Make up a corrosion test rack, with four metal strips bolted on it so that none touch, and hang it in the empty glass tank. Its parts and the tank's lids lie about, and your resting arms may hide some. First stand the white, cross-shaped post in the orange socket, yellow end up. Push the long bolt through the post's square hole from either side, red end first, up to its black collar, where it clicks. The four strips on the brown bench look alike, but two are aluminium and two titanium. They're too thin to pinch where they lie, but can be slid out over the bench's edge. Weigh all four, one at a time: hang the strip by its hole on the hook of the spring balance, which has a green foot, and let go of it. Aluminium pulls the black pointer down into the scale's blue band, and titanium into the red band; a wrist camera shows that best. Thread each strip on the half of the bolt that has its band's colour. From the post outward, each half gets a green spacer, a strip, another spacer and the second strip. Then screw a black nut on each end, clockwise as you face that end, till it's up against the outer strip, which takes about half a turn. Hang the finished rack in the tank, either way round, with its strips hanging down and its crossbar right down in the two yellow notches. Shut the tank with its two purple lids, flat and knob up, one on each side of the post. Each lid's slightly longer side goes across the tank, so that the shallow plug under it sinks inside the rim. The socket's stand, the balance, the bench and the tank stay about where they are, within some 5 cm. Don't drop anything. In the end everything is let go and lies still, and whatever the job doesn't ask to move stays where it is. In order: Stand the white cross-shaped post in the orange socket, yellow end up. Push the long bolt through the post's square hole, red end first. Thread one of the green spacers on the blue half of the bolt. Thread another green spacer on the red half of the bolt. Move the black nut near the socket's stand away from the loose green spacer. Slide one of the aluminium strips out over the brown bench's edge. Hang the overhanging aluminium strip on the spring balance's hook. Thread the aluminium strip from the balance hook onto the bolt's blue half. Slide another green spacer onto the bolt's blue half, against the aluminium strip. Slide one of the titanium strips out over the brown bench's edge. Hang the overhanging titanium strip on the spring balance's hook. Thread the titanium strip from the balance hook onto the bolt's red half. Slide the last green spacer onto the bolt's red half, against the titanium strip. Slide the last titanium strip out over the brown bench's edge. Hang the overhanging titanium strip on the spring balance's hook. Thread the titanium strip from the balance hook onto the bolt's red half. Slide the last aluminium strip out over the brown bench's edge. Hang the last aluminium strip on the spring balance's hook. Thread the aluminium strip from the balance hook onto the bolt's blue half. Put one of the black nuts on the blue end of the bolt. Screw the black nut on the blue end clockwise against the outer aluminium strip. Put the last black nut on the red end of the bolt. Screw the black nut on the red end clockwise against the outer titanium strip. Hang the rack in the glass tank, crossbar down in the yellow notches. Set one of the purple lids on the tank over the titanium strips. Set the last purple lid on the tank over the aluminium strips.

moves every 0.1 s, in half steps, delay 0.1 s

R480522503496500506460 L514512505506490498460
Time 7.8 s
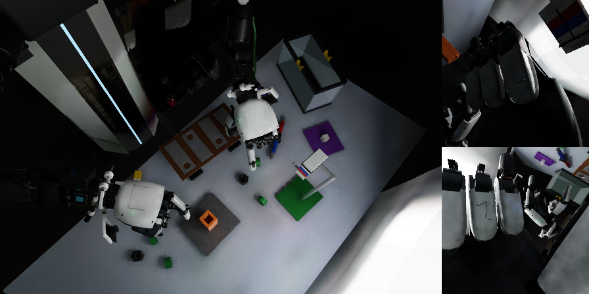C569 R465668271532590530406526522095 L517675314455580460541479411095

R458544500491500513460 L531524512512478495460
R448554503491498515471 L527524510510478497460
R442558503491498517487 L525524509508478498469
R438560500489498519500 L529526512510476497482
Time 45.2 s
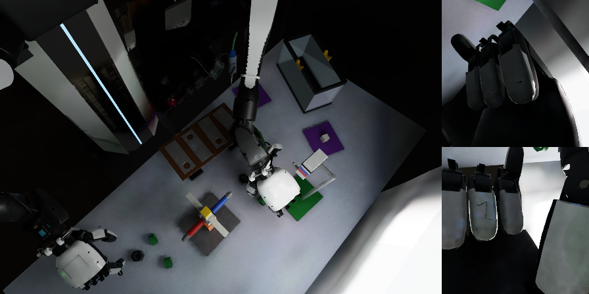C569 R429701252571563532459500591048 L531701283465586463572500430042

L504502504
L504502504
L504502504
L504502502
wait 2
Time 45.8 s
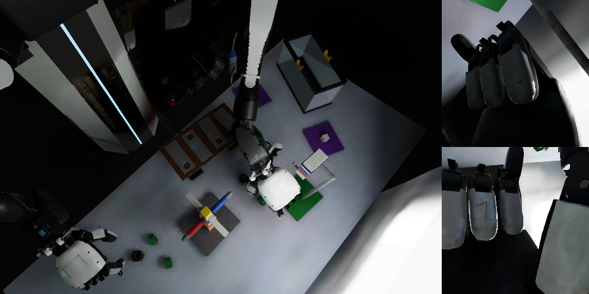C569 R429701252571563532459500591048 L531701284465586464572500430042

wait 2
L500518502502496500500
L502536504502494500500
L500544502
L492540498
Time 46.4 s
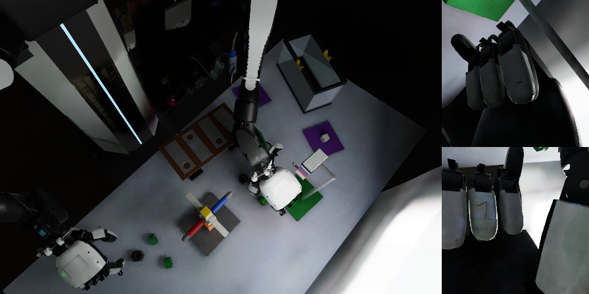C569 R429701252571563532459500591048 L533705285466586463574500433042

L492524496
L494510496500500500460
L496502496500500500460
L498500498500500500470
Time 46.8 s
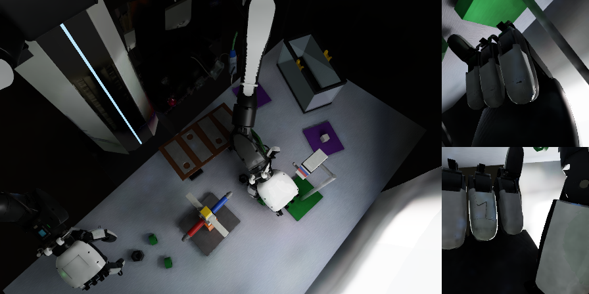C569 R429701252571563532459500591048 L532709284466586463574501433027

L498500498500500500477
L498500498500500500477
L498500498500500500477
L498476498
L498450500
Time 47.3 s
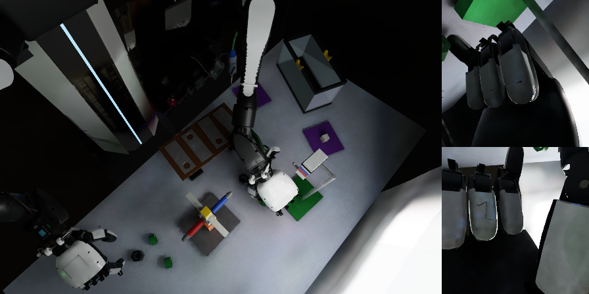C569 R429701252571563532459500591048 L532709285466587465574501432027

L498458498
L506476498
L506494502
hold
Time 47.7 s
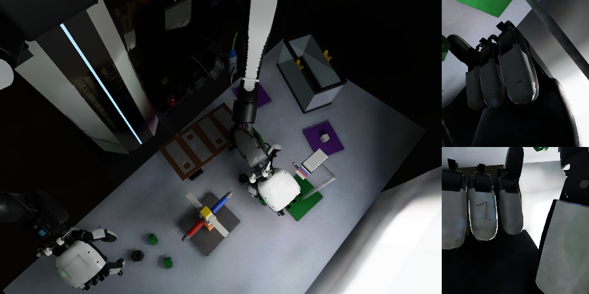C569 R429701252571563532459500591048 L532703284466587463574500433027

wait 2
L488484505508512492490
L476470509515522483490
L460444506513524483490
L452426507511524485490
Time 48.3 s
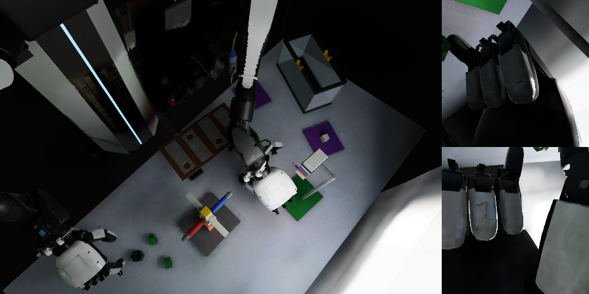C569 R429701252571563532459500591048 L529699286472593477565500424027

L449406511500510498490
L449392517491496511490
L455390517485488515490
L459396512479484517490
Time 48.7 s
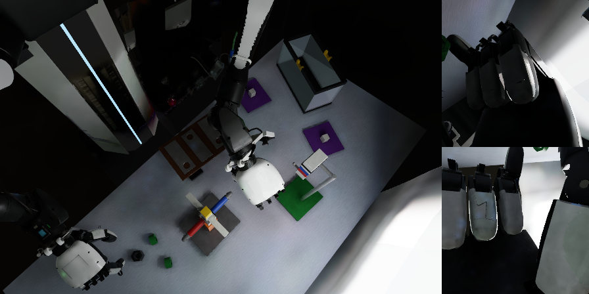C569 R429701252571563532459500591048 L519680289468591474564500423027

L466434504487488513490
L478470495494496504490
L483490489
L483494489498500502490
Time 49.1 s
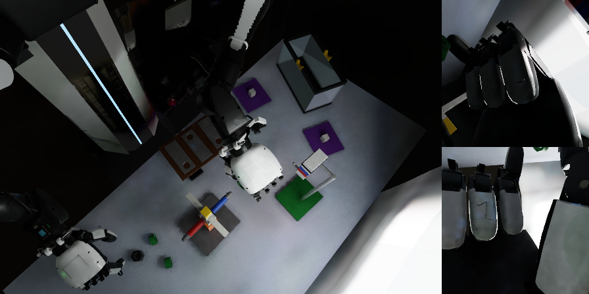C569 R429701252571563532459500591048 L514671289466588467568499427027

L483496489
L483494489
L483494489498498502490
L487494489
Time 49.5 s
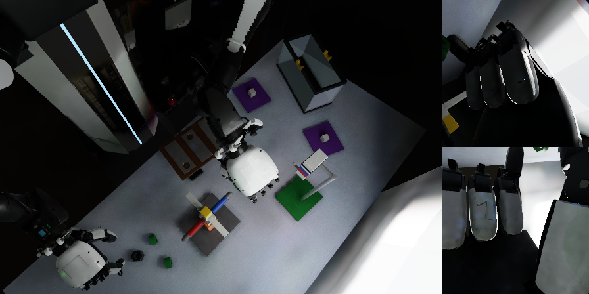C569 R429701252571563532459500591048 L512671287465587466568499427027

L492496492
L496496496
hold
hold
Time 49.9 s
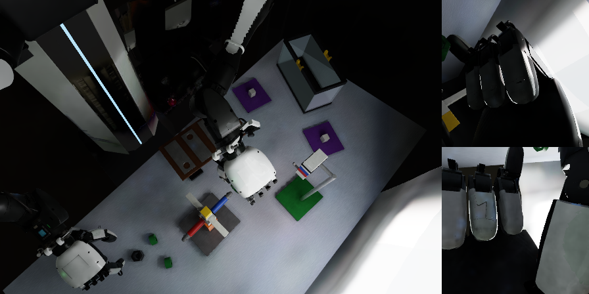C569 R429701252571563532459500591048 L511670287464587466569499427027

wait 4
L496500494
L492498492
L487498491
L489500491
L489500489
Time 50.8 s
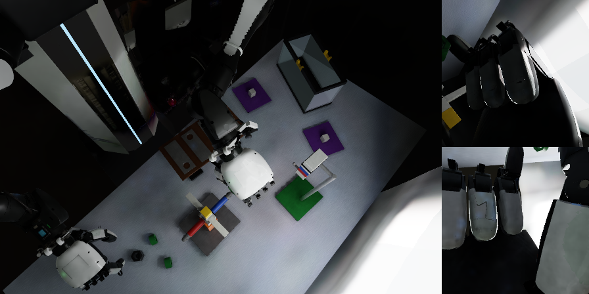C569 R429701252571563532459500591048 L509670285464587466568499427027

L491500490
L491500490
L491500490
L493500490
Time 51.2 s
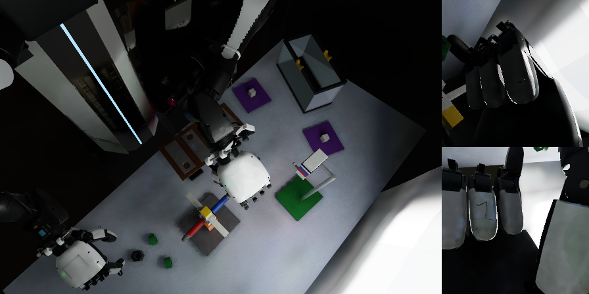C569 R429701252571563532459500591048 L507670284464587466568499427027

L491500490
L489500491
L489500489
L489500487
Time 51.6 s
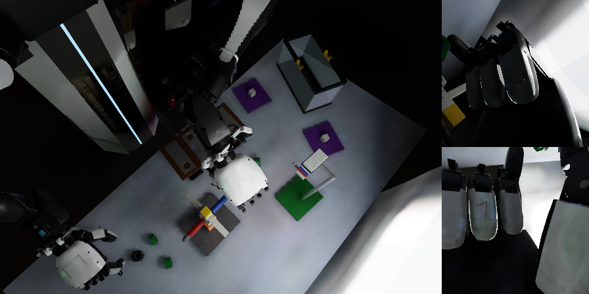C569 R429701252571563532459500591048 L505670282464587466568499427027

L489500487
L489500489
L487500489
L487500489
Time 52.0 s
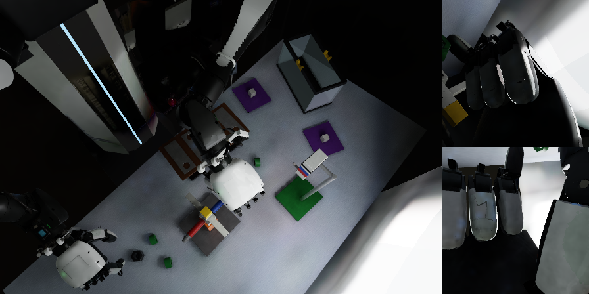C569 R429701252571563532459500591048 L503670280464587466568499427027

L487500487
L489500487
L489500487
L489500489
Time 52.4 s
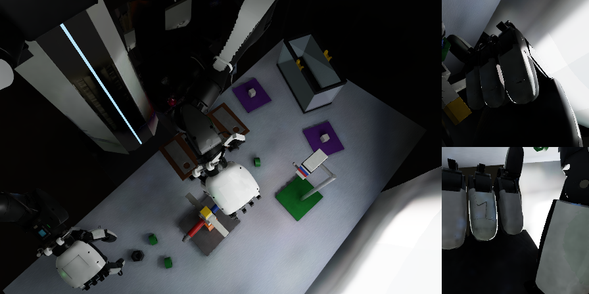C569 R429701252571563532459500591048 L501670278464587466568499427027

L487500489
L487500489
L487500489
L494500492
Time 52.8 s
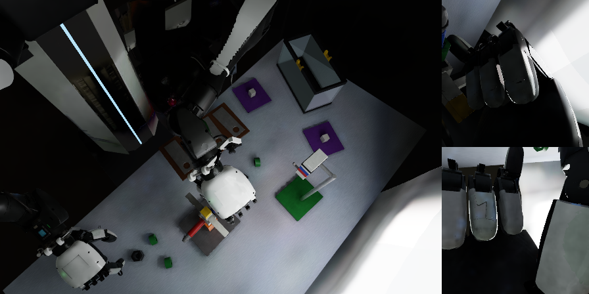C569 R429701252571563532459500591048 L499670276464587466568499427027

L498500496
hold
hold
R523512515 L502500498500500500524
R548524527500500502500 L502500500500500500524
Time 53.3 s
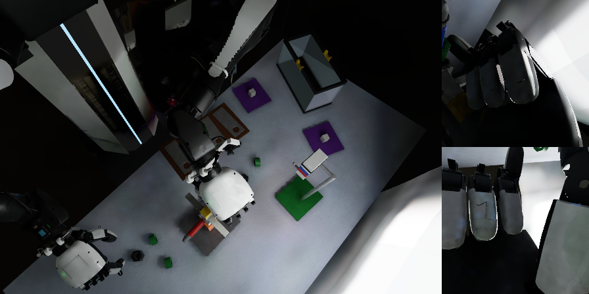C569 R429701252570565530460501592048 L498670275464587466568499427027

R569532542 L500500500500500500516
R554520537506500494500 L500500500500500500511
R529510522506500494500 L500500500500500500508
R508502506 L500500500500500500506
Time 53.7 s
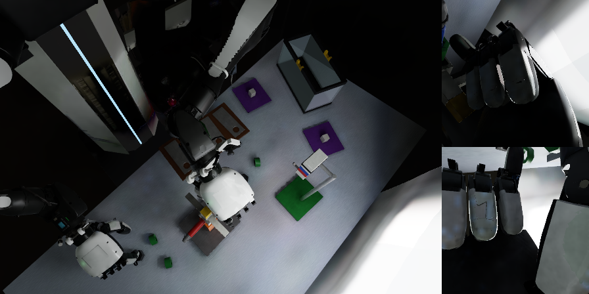C569 R437705258570564532459499591048 L498670275464587466568499427039

L517482517500500500505
L534464532500500500505
L538466532498498500505
L539472544490496509507
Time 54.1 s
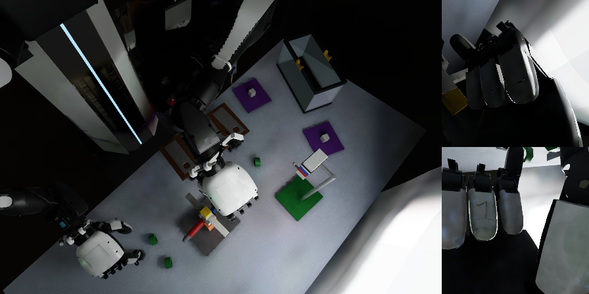C569 R437705258571563531460499592048 L501666278464587466568500427040

L533478560487498519507
L531484558489500517506
L530498564487500519505
L518514573486502527505
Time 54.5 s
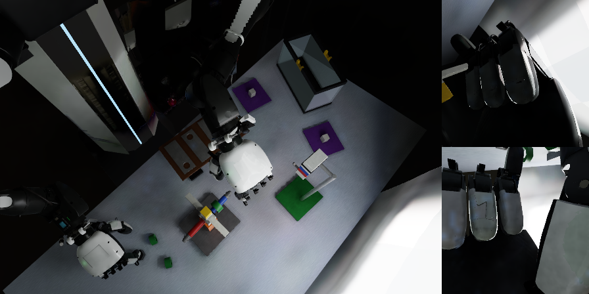C569 R438705258571563531460499592048 L506662286455579459568501426042

L511518559493504518505
L516520563499504516505
L504520568495508524500
L504520562497506522500
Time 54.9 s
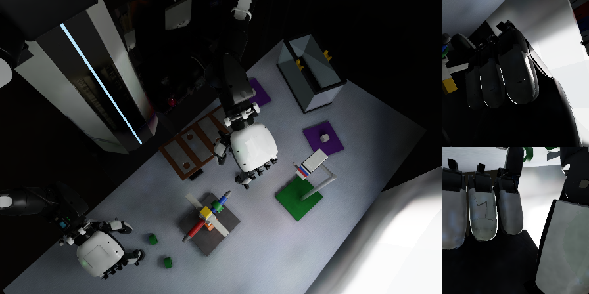C569 R438705258571563531460499592048 L505665298437564456562508422042

L512522569503504518500
L506520574503508520500
L500520572503508520500
L504518574509508518500
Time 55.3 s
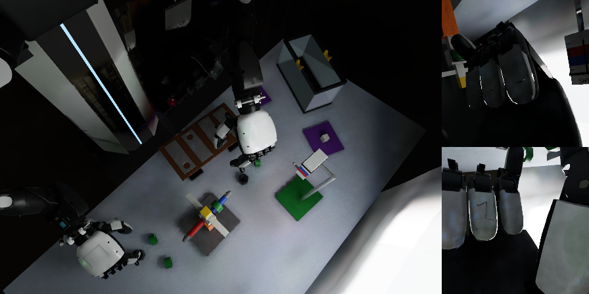C569 R438705258571563531460499592048 L505668310426554459557518420042

L503520580513510517500
L500514576511508521500
L507516580515508517500
L507514580519506515500
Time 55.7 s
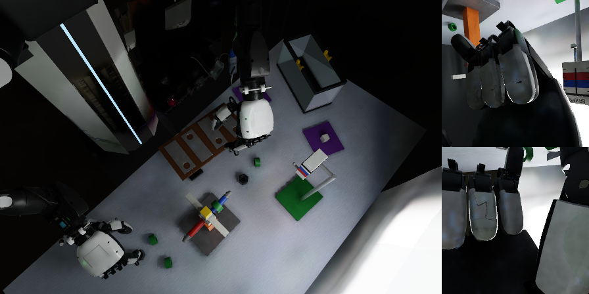C569 R438705258571563531460499592048 L503672325416546470547532418042

L504512572519506515500
L502512574521508513500
L502512572523508511500
L504510566521506509500
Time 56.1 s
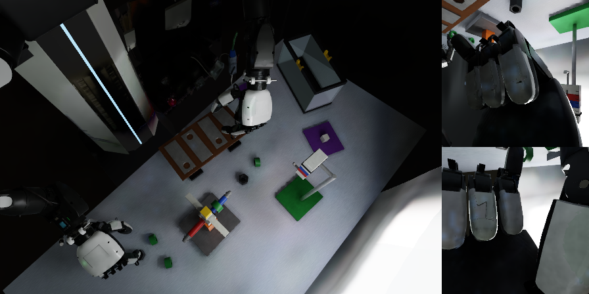C569 R438705258571563531460499592048 L502673336411540478540546421042

L506508542512504503500
L504506534512502503500
L502504532512502505500
L502504534510504503500
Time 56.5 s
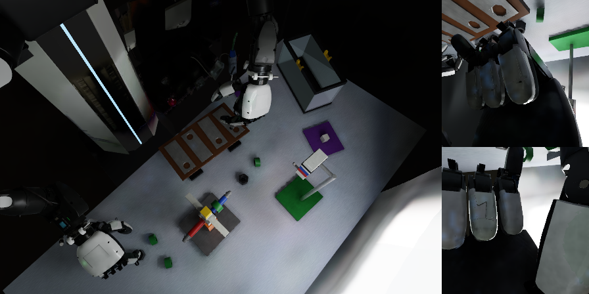C569 R438705258571563531460499592048 L501675345408537485535556425042

L504504528510502503500
L503504522508500504500
L503504520506502502500
L501502520508502502500
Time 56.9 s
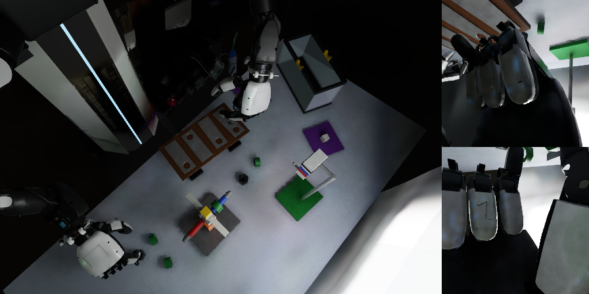C569 R438705258571563531460499592048 L502675349407535488533560427042

L501502518506502502500
L503502518506502502500
L503502514
L502502508
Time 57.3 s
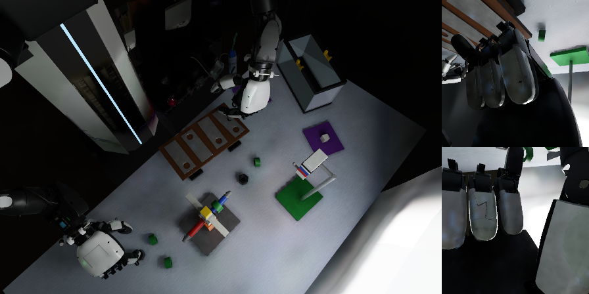C569 R438705258571563531460499592048 L501675352406534489531563429042

L502500504
hold
hold
hold
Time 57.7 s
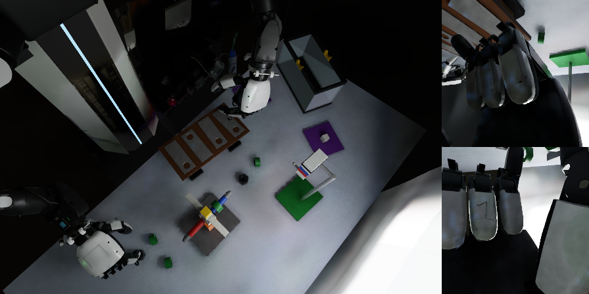C569 R438705258571563531460499592048 L501676352407534490531564430042

hold
R528502502
R556504503
R573504508502496496500
R571506512504496494500
R543506512
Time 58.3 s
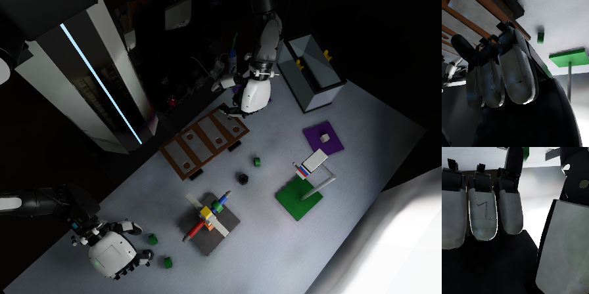C569 R447706257570564531459501591048 L502676353407534490531564430042

R527518514
R517528513
R511526511
R503520516504498504460
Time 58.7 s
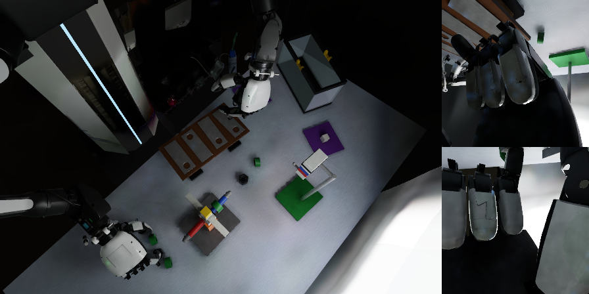C569 R452707256573562529460504591048 L502676353407534490531564430042

R497518518506498506460
R495518518506498504467
R493518520506498506477
R491520521508498506479
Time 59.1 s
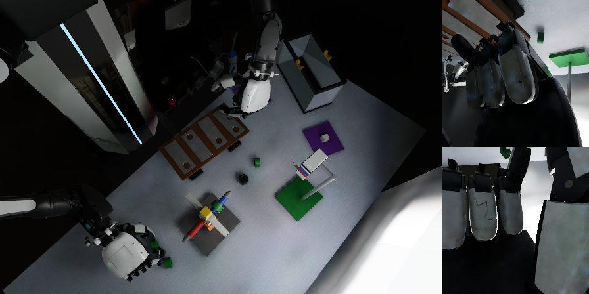C569 R453706255573562528460505592025 L502676353407534490531564430042

R491520521508498506480
R491522521508498508480
R489522521508496508481
R491496521508496506490
R491470523508498506490
R491476517506498506484
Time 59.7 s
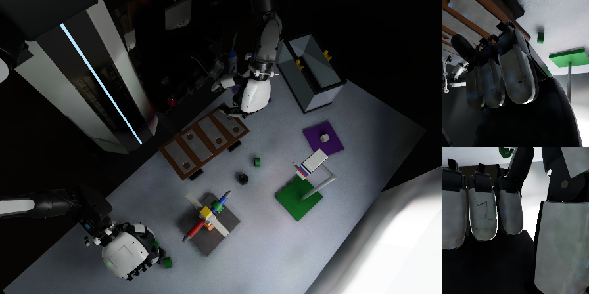C569 R452705257572563530459503591010 L502676353407534490531564430042

R498486504
R500494500
hold
R500500500
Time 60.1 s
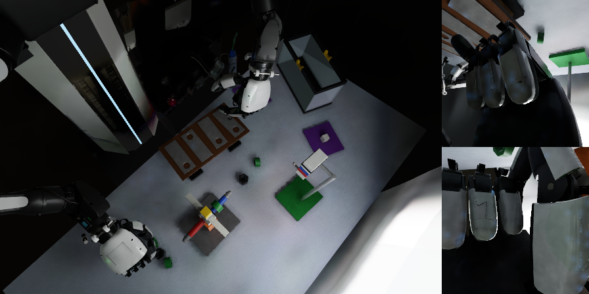C569 R452704259570564533458499591000 L502676353407534490531564430042

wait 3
R500496500
R500492500
R500492500500500500540
R500496500500500500540
R500498500500500500540
